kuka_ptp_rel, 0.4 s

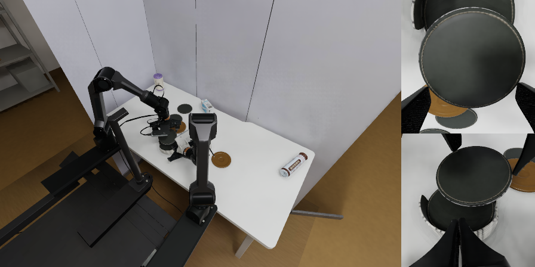R joints 35 118 -25 -41 -61 -4, 184 11 48, 13 86 -49, 99 -15 0, 0. L joints -50 102 -58 20 51 74, 238 106 77, 16 15 -98, -67 74 1, 94. Camera -265 -489 890, 54 39 -74, 59 -81 0

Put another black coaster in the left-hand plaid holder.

L: PTP_REL {A1 -4.91, A2 2.70, A3 1.20, A4 3.80, A5 -1.22, A6 -7.79}
L: GRIP(80.4)
